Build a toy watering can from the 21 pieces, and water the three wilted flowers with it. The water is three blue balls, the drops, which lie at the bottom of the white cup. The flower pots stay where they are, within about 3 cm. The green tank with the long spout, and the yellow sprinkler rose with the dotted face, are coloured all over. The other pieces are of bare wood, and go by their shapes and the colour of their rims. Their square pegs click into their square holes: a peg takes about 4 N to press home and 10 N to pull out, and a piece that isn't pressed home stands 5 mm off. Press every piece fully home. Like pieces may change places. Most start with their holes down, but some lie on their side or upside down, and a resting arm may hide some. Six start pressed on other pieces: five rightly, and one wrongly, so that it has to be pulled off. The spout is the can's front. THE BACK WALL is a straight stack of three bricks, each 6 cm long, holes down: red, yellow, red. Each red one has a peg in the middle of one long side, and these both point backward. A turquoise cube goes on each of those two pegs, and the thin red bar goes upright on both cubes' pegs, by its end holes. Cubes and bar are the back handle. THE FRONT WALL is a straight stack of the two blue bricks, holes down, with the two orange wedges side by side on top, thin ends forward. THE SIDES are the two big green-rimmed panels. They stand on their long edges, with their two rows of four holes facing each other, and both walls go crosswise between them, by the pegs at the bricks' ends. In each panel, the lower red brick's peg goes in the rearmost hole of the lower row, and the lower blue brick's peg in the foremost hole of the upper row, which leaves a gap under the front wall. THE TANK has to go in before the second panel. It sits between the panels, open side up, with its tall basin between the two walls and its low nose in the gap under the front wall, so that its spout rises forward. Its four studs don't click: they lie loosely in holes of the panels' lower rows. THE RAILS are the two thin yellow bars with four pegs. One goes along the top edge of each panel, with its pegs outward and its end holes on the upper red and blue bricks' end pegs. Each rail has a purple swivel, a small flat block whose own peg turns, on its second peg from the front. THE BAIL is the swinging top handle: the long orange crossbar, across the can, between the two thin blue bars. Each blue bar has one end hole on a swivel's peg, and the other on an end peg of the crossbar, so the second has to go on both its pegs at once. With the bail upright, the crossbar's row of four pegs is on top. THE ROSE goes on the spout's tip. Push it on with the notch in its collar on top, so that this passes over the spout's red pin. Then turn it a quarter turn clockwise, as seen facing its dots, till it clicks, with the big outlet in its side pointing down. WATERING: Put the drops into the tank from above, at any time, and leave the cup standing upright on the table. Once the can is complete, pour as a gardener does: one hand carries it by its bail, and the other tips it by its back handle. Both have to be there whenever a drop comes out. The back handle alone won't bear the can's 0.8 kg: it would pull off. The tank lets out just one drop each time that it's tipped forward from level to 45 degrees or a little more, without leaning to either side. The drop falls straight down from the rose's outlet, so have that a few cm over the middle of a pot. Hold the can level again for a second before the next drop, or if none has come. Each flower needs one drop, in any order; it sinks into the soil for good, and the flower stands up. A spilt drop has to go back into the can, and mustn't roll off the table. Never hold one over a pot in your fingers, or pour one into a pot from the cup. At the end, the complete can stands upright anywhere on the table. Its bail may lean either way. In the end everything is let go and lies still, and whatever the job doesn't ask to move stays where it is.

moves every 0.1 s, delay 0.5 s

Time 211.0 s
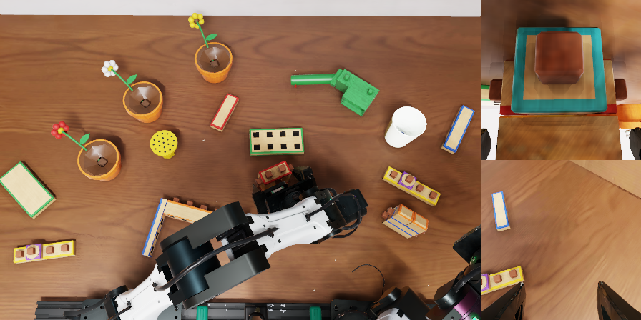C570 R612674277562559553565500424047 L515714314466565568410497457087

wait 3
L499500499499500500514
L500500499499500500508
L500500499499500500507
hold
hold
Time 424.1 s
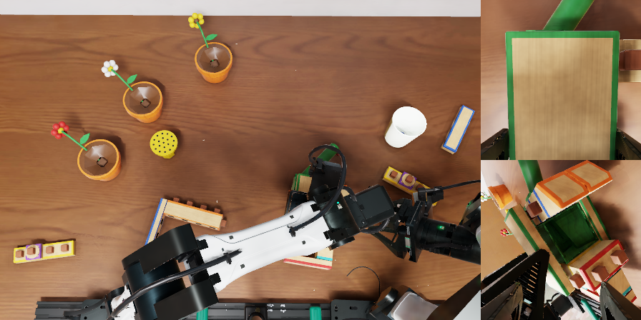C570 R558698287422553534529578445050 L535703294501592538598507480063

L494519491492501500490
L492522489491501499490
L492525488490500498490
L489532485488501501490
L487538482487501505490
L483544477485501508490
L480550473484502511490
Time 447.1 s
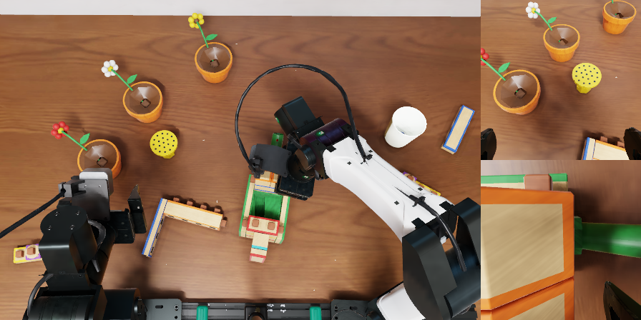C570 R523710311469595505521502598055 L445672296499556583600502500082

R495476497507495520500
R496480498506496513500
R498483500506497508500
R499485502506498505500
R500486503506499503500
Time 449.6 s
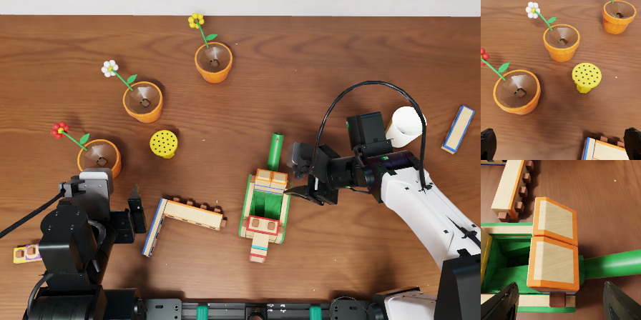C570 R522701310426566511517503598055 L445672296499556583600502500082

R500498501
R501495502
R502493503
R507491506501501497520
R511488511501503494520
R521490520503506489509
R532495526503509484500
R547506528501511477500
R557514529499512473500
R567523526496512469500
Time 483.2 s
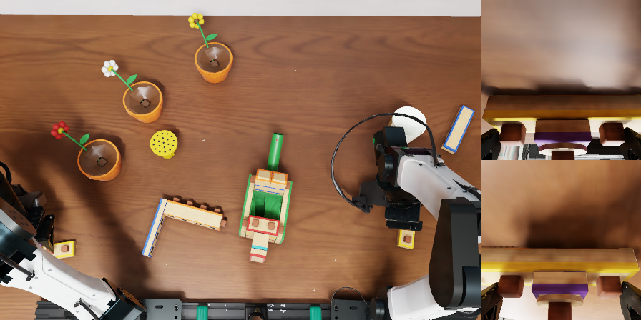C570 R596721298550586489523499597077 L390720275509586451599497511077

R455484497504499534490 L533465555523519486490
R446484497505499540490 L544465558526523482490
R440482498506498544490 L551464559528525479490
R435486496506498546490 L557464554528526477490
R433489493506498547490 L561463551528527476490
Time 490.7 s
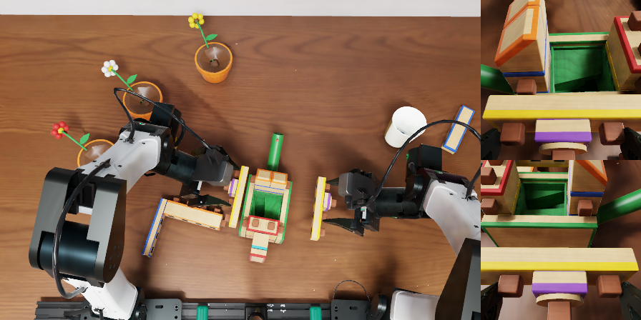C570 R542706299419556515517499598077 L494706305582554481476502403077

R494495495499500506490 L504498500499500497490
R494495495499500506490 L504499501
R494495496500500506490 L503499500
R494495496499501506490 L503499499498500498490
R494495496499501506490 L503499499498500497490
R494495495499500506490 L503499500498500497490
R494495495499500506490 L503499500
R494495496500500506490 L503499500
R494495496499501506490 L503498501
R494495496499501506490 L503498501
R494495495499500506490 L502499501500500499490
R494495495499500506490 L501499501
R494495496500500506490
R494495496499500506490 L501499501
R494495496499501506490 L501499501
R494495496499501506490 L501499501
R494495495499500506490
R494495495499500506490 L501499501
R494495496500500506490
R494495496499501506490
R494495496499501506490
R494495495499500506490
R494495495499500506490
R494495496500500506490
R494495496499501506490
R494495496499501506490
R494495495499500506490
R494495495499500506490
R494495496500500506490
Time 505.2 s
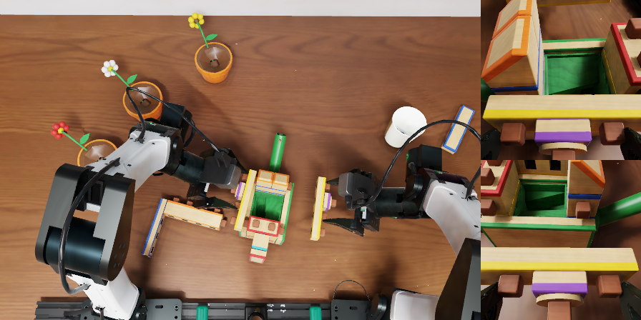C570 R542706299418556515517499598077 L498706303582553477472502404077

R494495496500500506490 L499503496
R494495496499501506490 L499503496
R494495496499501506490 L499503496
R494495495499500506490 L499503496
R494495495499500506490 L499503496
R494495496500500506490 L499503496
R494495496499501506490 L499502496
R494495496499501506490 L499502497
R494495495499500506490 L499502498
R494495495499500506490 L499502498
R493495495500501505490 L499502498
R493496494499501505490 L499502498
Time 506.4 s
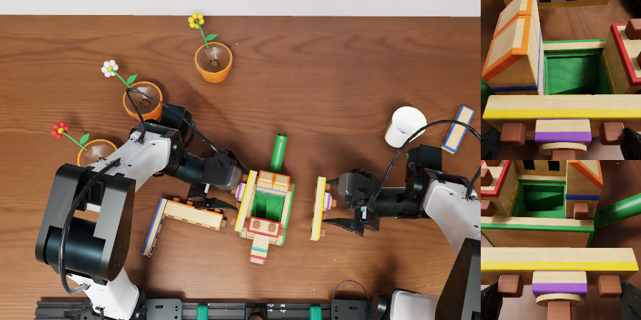C570 R542706299418556515517499598077 L498706303582552477471502404077

R490497492499502504490 L499502498
R489497491499503502490 L499502498
R486497491498503502490 L499502498
R483498491496503502490 L499502498
R483499491495503502490 L499502499
R484498490494503503490 L498502500
R487498491495502504490 L498502500
R489499492495501504490 L499502501
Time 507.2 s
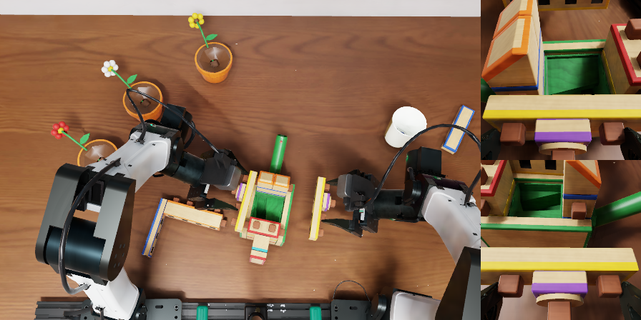C570 R541706300420557518520496598077 L498706302582552477471502404077

R490499491496500504490 L498502500
R491498491497500504490 L498502501
R492498491497499504490 L498502500
R493497492498499504490 L498502501
R493497492499499503490 L498502501
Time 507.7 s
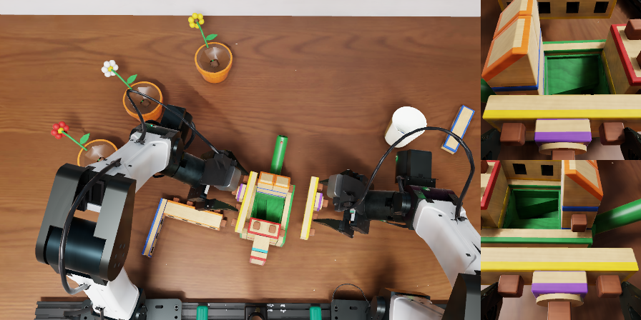C570 R538706300421558520523497597077 L498706302582552476471502404077

R493497492499499503490 L499502501
R493497492499499504490 L498502500
R493497491498498504490 L498502500
R492498491498498504490 L498502501
R492497491499498504490 L498502501
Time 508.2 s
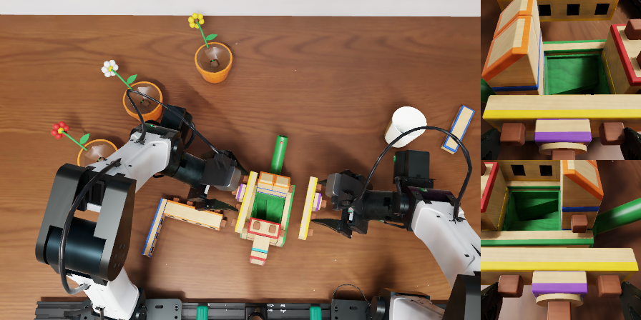C570 R537707300421558520524499597077 L498706302582552476471502404077

R492497491498498504490 L499502501
R493498491498498504490 L499502501
R493497491498498504490 L498502501
R493497491498498504490 L498502500
R493497492499498504490 L498502501
R493497493499498504490 L498502501
R493497492499498504490 L498502501
R493497491498498504490 L498502501
R493497491498498504490 L498502501
R493497492499498504490 L499502501
R493497493499498504490 L499502501
R493497492499498504490 L499502501
R493497492499498504490 L499502501
R493497491498498504490 L499502500
R493497491498498504490 L499502500
R493497492499498504490 L499502501
R493497492499498504490 L499502500
R491498495499497505490 L499502501
R489499497500496505490 L499502500
R485501498500496506490 L499502500
R483501497500496506490 L499502500
R483501492498497506490 L499502500
R484502488495497506490 L499502501
R486501487495498506490 L499502500
R488501488495498506490
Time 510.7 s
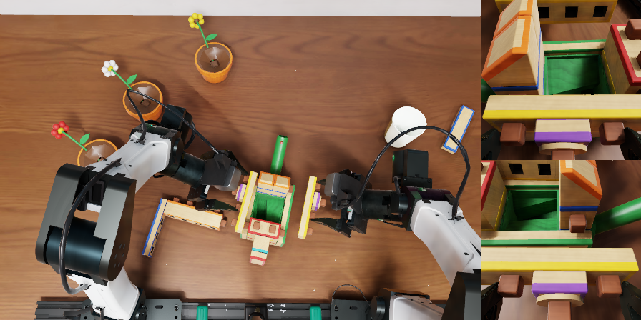C570 R537707301421558520523497597077 L498706302582552476471502404077

R490500488495499505490
R491499488496498505490
R492499489496498505490
R492499489497498505490
R492499489497498505490
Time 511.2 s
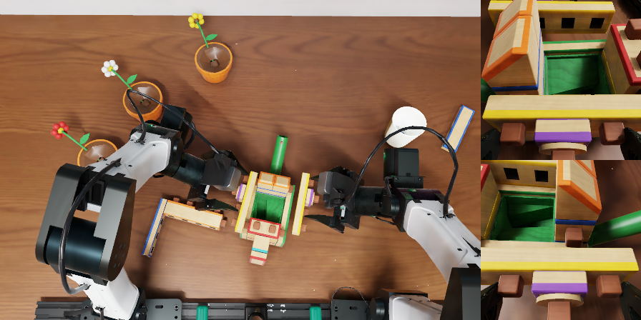C570 R534708302421557521521494598077 L498706302582552476471502404077

R492499489497498505490
R492498489497498505490
R492498489497498505490
R492498489497498505490
R492498489497497505490
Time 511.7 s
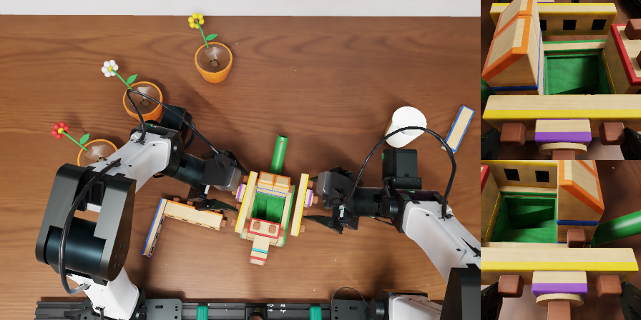C570 R533708302420557520522496597077 L498706302582552476471502404077

R492498490497497505490
R492498490498497505490
R492498490498497505490
R492498490498497505490
R492498490498497505490
R492498490498497505490
R492498490498497505490
R492498490498497505490
R493498491498498504490
R496498494499499503490
R498498497
R498497499
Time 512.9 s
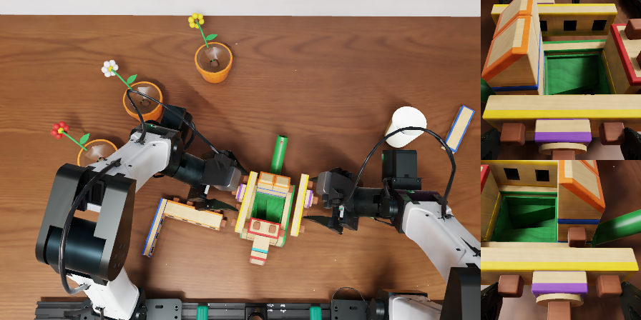C570 R533708301420557520522497598077 L498706302582552476471502404077

R499498499
R499498499
R499498499
R499498499
R499498498499500501490
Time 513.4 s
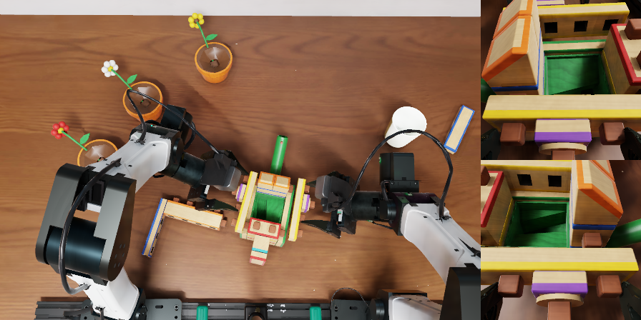C570 R531709299418555518520499598077 L498706302582552476471502404077

R499498498
R499498499
R500499499
R500499499
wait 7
R498499499500499500490
R495499498501498499490
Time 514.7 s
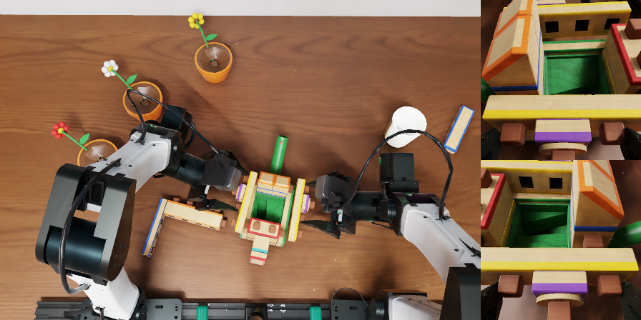C570 R531708299418554517520500598077 L498706302582552476471502404077

R493499498501497499490
R493499498501496499490
R494499499502497500490
R494498499502497500490
R494499499502497500490
R495500499
R496500499
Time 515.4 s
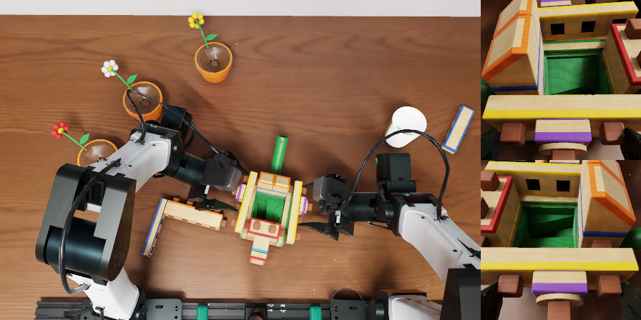C570 R530708298417554514517500598077 L498706302582552476471502404077

R496500499
R496500499
R497500499
R497500499
R497500499
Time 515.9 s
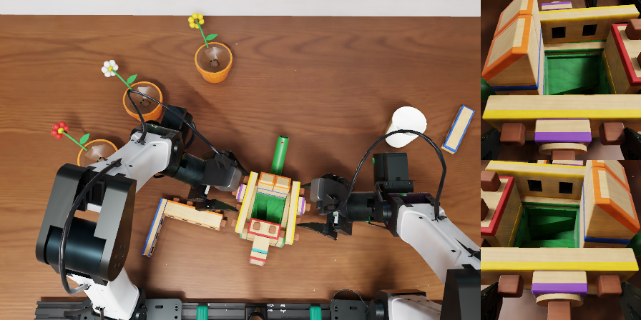C570 R529708298417554514516499599077 L499706302582552476471502404077

R497500499
R497500498
R497500499
R497500498
R497500498
R497500498
R497500498
R498500498
R498500498
R498500498
R498500498
R498500498
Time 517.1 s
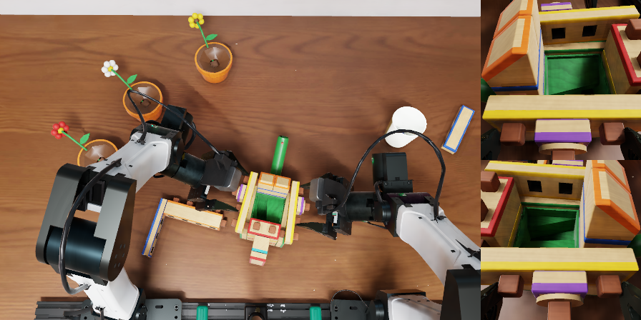C570 R529708298417555514516499599077 L499706302582552476471502404077

R498500498
R498500498
R498500498
R498500498
R499500498
R499499500 L499500500
R500498502501500501490 L500499500499500500490
R501501502501500499490 L501499500
R502505500500500498490
R500505497499499499490 L501498500500500499490
R499506494498498499490 L502498500
R496501492498497502490 L502498500
R493497490497496505490 L502497499
R491492492498496507490 L502497499499501498490
R490486495500496510490 L503497499
R492487499500497508490 L503497499
R494487502502498507490 L504496499
R497491504502499504490 L504496499
R500496506502500501490 L504496499
R501500504502500499490 L504496499499501497490
R502505501501500497490 L505495499499501497490
R500505497499499498490 L505495499499501497490
R498504493498498500490 L505495499499501497490
R495499493498497503490 L505495498499501497490
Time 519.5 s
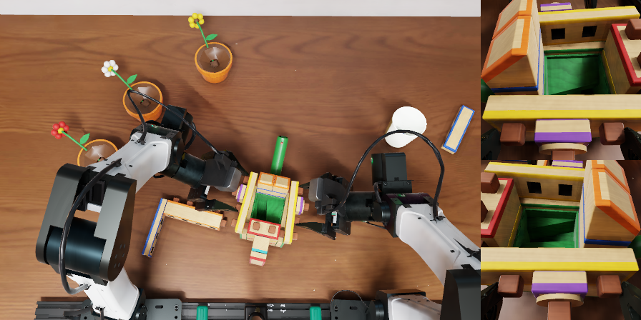C570 R528708298417554514516499599077 L499706302582552476471502404077

R493494492498496506490 L506495498499501497490
R493492494499497506490 L506494498499501497490
R493490497500497507490 L506494498499501496490
R494492497500497506490 L506494498499501496490
R494494498500498505490 L507494498498501496490
R495494498500499505490 L507494498498500494490
R496495498499501505490 L507493498498499492490
R494494497498502507490 L508493495496497490490
R492494497498503508490 L510493494495497489490
R490492496498501507490 L512490493495499489490
R488489495497499507490 L515487492495501490490
R488487495498497507490 L517484490495502489490
R487484494499495509490 L519481488495503488490
R486482493499494510490 L521478487495504486490
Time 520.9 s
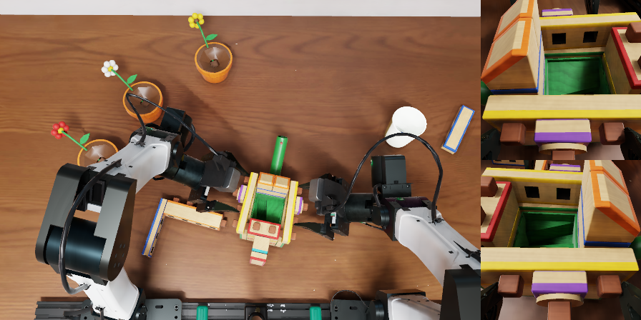C570 R527709298416551516518499598077 L499707302585548477473502404077

R484480492499493512490 L523476486494505485490
R484480491499493512490 L522476486494505485490
R485480491499493511490 L522476486494505485490
R486481492498494512490 L521476487493504484490
R487482494498495513490 L521476488491504483490
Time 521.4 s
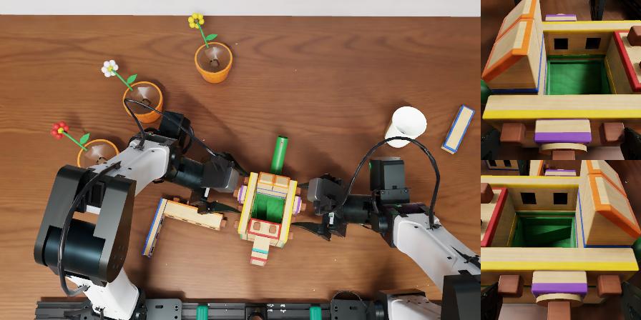C570 R527709298416551518521499598077 L499707301586546479476502403077

R487482493497496512490 L521476488492505484490
R487482492497497511490 L522476489492506484490
R487482493496497509490 L522476490493506486490
R487482493496496507490 L522476490494505487490
R487481495496495507490 L522476489494503488490
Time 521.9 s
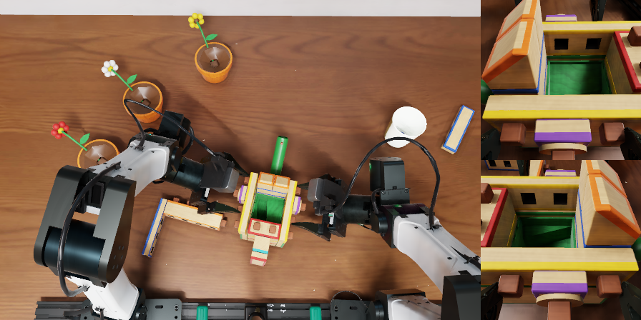C570 R527709298416550518521499598077 L499707301586546479476502403077

R486481496497493507490 L522476488494502488490
R484479496500490510490 L522476485495503487490
R482477494503487512490 L522477484497504486490
R483479493502488514490 L520477486496505485490
R484479493502489516490 L520477486495506483490
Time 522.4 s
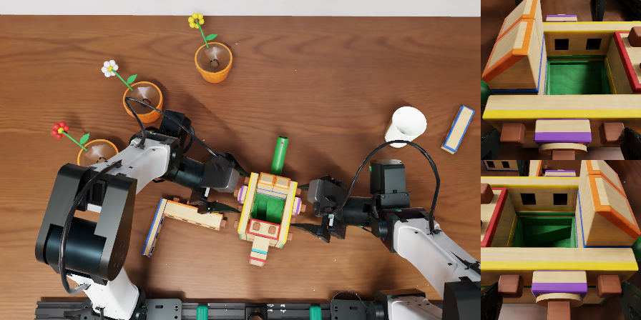C570 R527709298416550520523500597077 L500707301586546478474502403077

R484479491501490516490 L521477487496507482490
R484479490501491516490 L521477488496508481490
R484479490501492514490 L522477488496508483490
R484479490500491511490 L523477489498508484490
R485480492499492510490 L522476489496507485490
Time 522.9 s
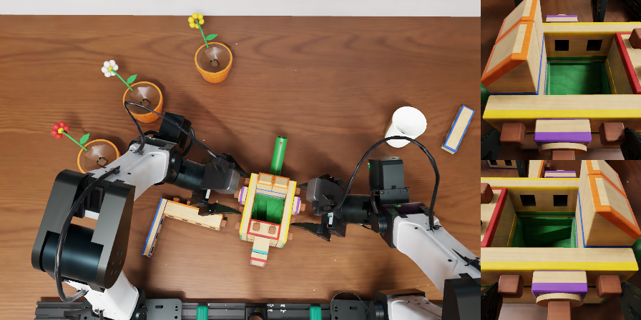C570 R526708298416551518520500598077 L500707301586547480477502403077

R486481494499493510490 L522476490495506486490
R492488496499496506490 L514485495497504491490
R497496499498499502490 L507493500499502496490
R502501501498502498490 L501500504501501500490
R507507502498504495490 L494506508502499504490
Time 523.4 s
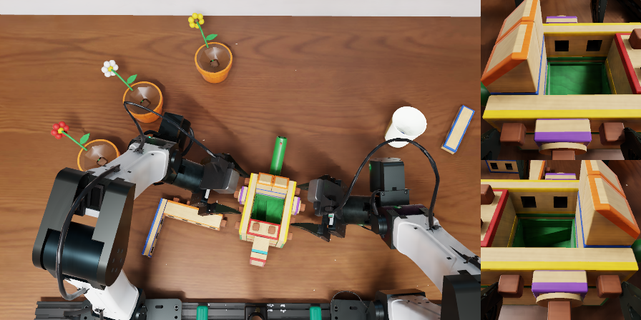C570 R526708298415549518521500598077 L500707301587546480476502403077

R505505502498503496490 L497504507502500503490
R504504502498502497490 L499502505501500501490
R504504502498502497490 L499502505
R504503503499502497490 L499502505
R504503503499502497490 L499502505
R504503503499502497490 L499502505
R504503503499502497490 L499502505
R504503503499502497490 L499502505
R504503503499502497490 L499502505
R504503503499502497490 L499502505
R503503502499502498490 L499502505
R503503502499502498490 L499502505
R503503502499502498490 L499502505
R503503502499502498490 L499502505
R503503502499502498490 L499502505
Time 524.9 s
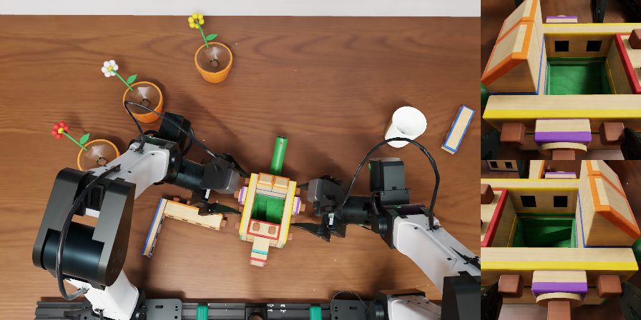C570 R526708298415550518521500598077 L500707301587546480476501403077

R503503502499502498490 L499502505
R503503502499502498490 L499502505
R503503502499502498490 L499502505
R503503502499502498490 L499502505
R501501501500501499490 L500500503
R499500500500500499490 L502499501500500500490
R499499501 L501498502
R499499503500499499490 L500498502500499500490
R498497506500497500490 L499496504500497500490
R497496510500495500490 L498494506500496500490
R496495514501494501490 L497493508500494500490
R495495516502493501490 L496492510501493499490
R494496518502492501490 L494493512502492499490
R493496521503491501490 L494493514502491499490
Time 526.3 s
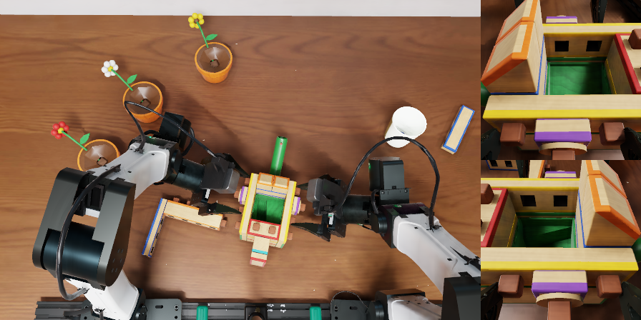C570 R526708298416551517520500598077 L500707301587546480477501403077

R493498522503491502490 L494495514502491499490
R493500522503491502490 L494496514503492500490
R493501520503492503490 L494498513503493500490
R493502518504493503490 L494499513503493500490
R493502514503495503490 L495500510503495500490
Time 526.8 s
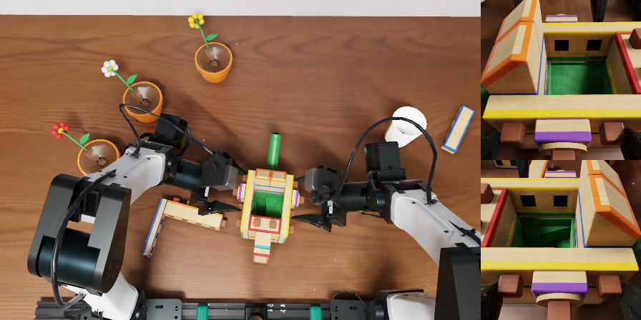C570 R526708302416553509512503599077 L499706303588546485484498401077

R494502511503496502490 L496500508502496500490
R494501509502497502490 L496500507
R495501507502498502490 L497500506
R495501506502498502490 L497500506
R495502506 L497500506
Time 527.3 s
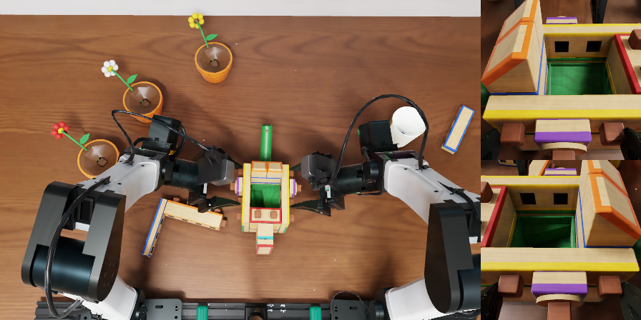C570 R524709308415552501502503600077 L498706306589546495494499400077

R495501506502498502490 L497500506
R495501506 L497500506
R495502506 L497500506
R495502506 L497500506
R495501506 L497500506
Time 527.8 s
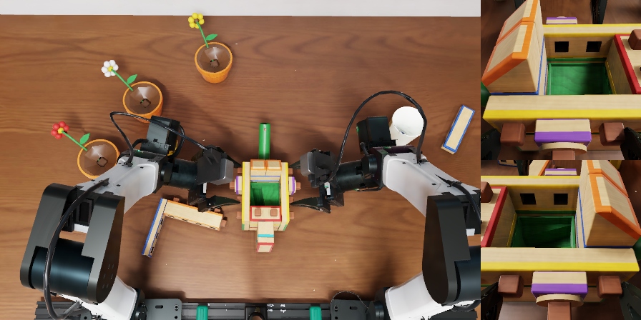C570 R524709309415552500501502600077 L498706306589546496496499400077

R495501506 L497500506
R498501502501499500490 L499499503501500500490
R500500500500500499490 L500499501
L500498502
L500498502
L500499502
L500499502
L500499501
L500499501
L500499502
L500499502
R500500501501500500514 L500499502500500500514
R500500501501500500514 L500499502500500500514
R500500501501500500512 L500498502500500500512
R499498501 L501492502499500496500
R498497501 L503489502499500494500
R498497501 L504488501498500493500
R500495502 L504483505499500493500
R501493503502499502500 L504477510501500492500
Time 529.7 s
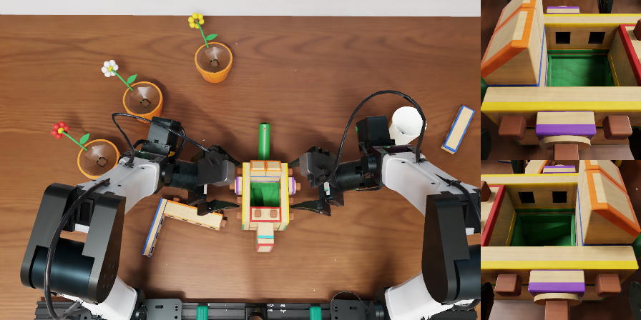C570 R524709309416553499501502600089 L497709306587550497496501400089

R503491504503499502500 L501474511502500492500
R506490507504499502500 L498471513503500491500
R512490508504500501500 L494467515504500491500
R517490510505500500500 L489463518505499491500
R521493511504500498500 L485460519506497494500
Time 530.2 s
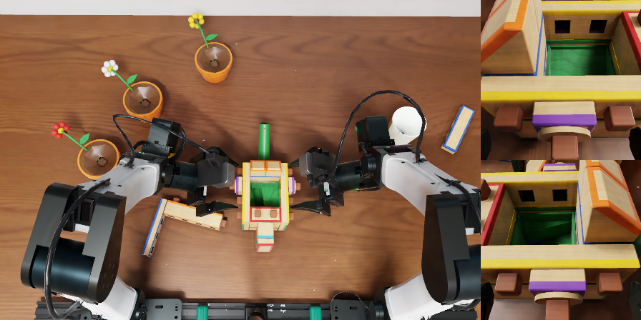C570 R524709308416554499501504600089 L496710306585552497496501400089

R523496512504499495500 L482457519507495496500
R524504514502497489500 L478456515505489501500
R526510514501496484500 L474458510502484506500
R528517516499495477500 L471458508500476510500
R531522517497495471500 L469460508498469512500
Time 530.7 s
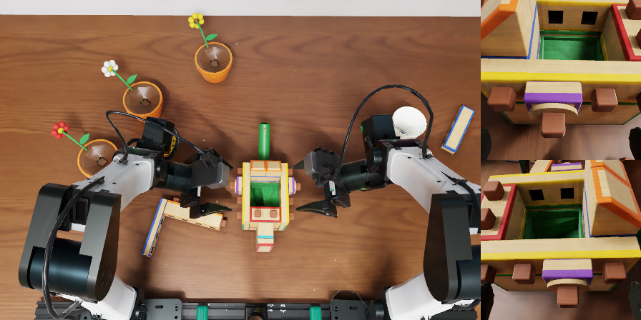C570 R528707307417555496500508600090 L492709304584554494495496400089

R534524519496495466500 L466462505496461511500
R537525518496495463500 L464465502495456509500
R539522519496496462500 L461467500496452505500
R542518520497496460500 L460468499498450502500
R545513523499497459500 L459468497500449497500
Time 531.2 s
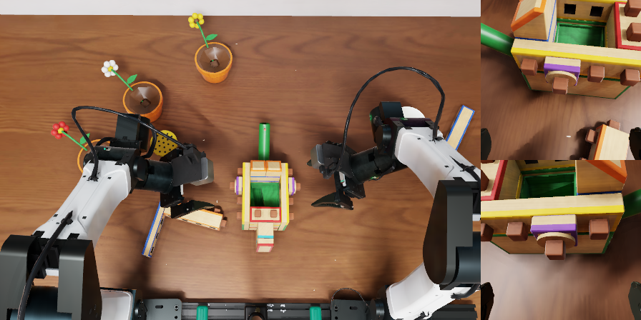C570 R538710310432572488498515599090 L481698305573567511514501401089

R546508525500497459500 L458468495503448494500
R547502528502497458500 L458468492506448490500
R547498530503497458500 L458468490508449488500
R546491533506496458500 L460470488510452485500
R545486534507496458500 L463472487512456483500
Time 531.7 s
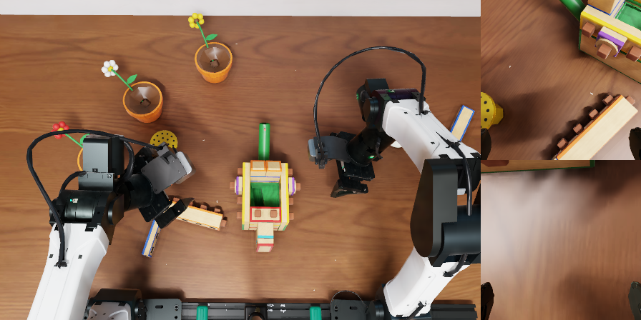C570 R552717316474594478499522597090 L467687303546576546561510422089

R541479537509495458500 L470477488511463483500
R539475539511495458500 L476480490510470484500
R534473538512494461500 L484484493508479487500
R531472537512494463500 L490487494506485488500
R527476531511495469500 L497490496505491490500
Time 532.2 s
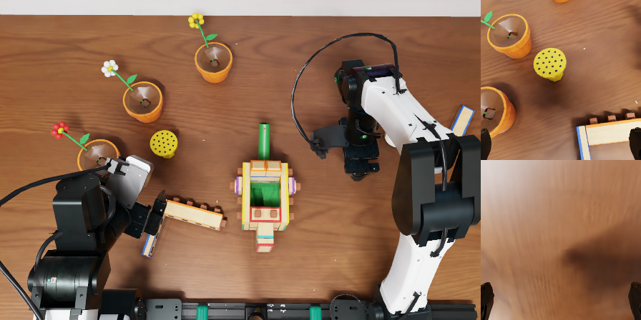C570 R567715326525595480504520598090 L452677299514565575594514470089

R523480527510495475500 L500491498504495491500
R519487519507496482500 L502491499503497492500
R515492515505497487500 L504490499504498493500
R511497511503498492500 L504490499504499493500
R508501509502499495500 L504490499503499493500
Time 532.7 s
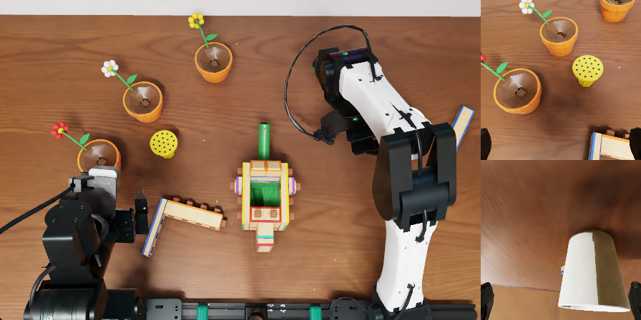C570 R578705338563578492502508600090 L445674296499559581600508495089

R506502507501500497500 L505490499504500492500
R505502506 L506489499504500492500
R505502505 L506490499504500493500
R505501505 L506490499504500493500
R505501505 L506490499504500493500
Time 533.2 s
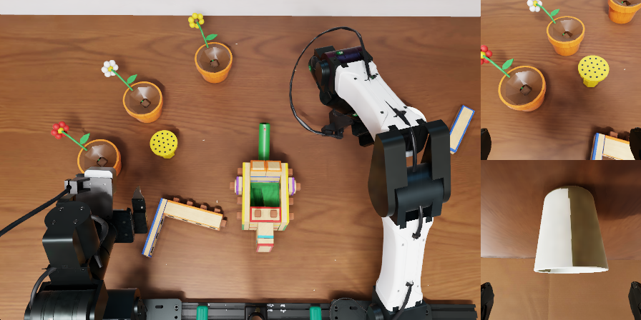C570 R583700343576565500499501600090 L444674296497558581600508499089

R505501505 L506489499504500492500
R505502504 L506489499504500492500
R505502504 L507489499504500492500
R505502504 L507489499504501493500
R505502504 L507489499504500493500
R505502504 L506489499504500493500
R505502504 L506489499504500493500
R504501504 L506489499504500492500
R503500503 L506489499504500492500
R502500503 L507489499504501492500
R502500502 L507489499504501493500
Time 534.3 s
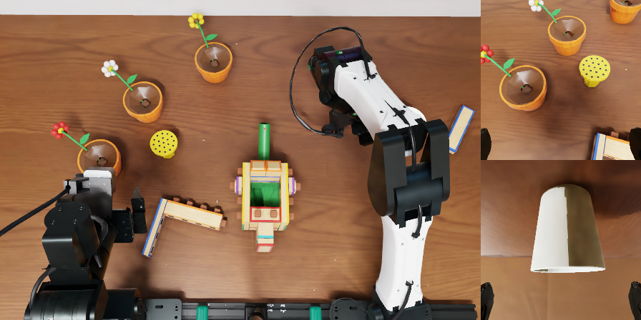C570 R583701344576565500499501600090 L444674296496559581600508499089

R502500502 L507489499504501493500
R502500502 L506489499504500493500
R502500502 L507489499504501493500
R502500502 L507489499504501492500
R502500501 L507489499504501492500
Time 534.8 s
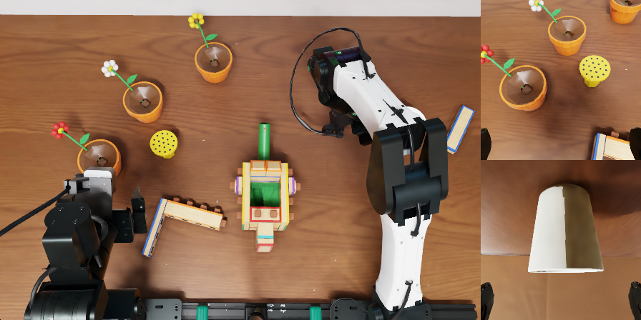C570 R583701344577564501498501600090 L444674296496559581600508500089

R502500501 L507489499504501493500
R502501501 L507489499504501493500
R502500501 L507489499504501493500
R502500501 L507489499504501493500
R504501501 L507489499504501493500
R506502501 L507489499504501493500
R512503501498500500500 L507489499504501492500
R517505499496500501500 L507489499504501492500
R521508498495500501500 L507490499503501493500
R521512497495499501500 L507490500503501494500
R520516494494498500500 L507490500503501494500
R520516492494498500500 L506490500503501494500
R519514492494498500500 L506490500503501494500
R519513492495499500500 L506490500503501494500
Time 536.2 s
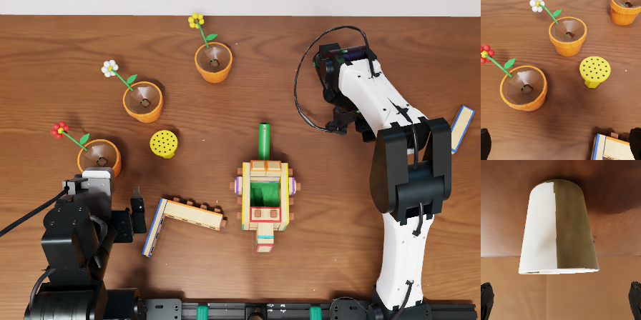C570 R587702346577564501500499600090 L444674296496558581600507500089

R517510493496499499500 L507490500503501494500
R514509493496499499500 L507490500503501494500
R511507493496498499500 L506490500503501494500
R510506493496499500500 L506490500503501495500
R508504492496499500500 L506490500503501495500
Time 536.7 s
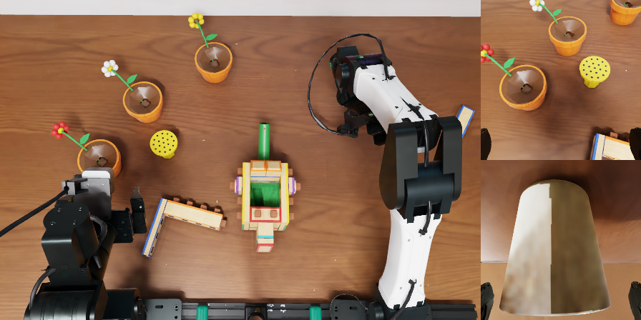C570 R594708346576565500500501600090 L444674296496558581600506500089

R506502493497499500500 L506490500503501495500
R504502493 L506490500503501495500
R503501494 L506490500503501494500
R503500494 L506490500503501494500
R503500494 L506490500503501495500
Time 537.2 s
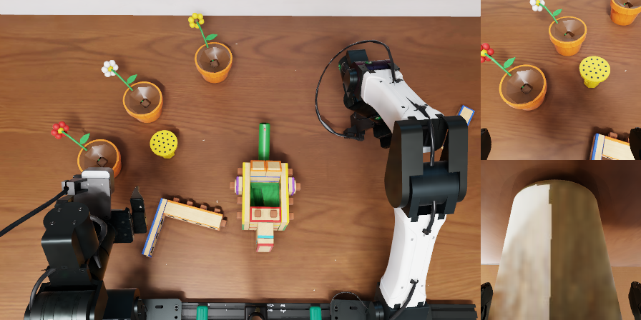C570 R598711346576565499499502600090 L444674296496558581600506501089

R503500494 L506490500503501495500
R503500494 L506490500503501495500
R503500494 L506490500503501495500
R503498496 L506490500503501494500
R502496498 L506490500503501494500
R501495500 L506490500503501495500
R500496500 L506490500503501495500
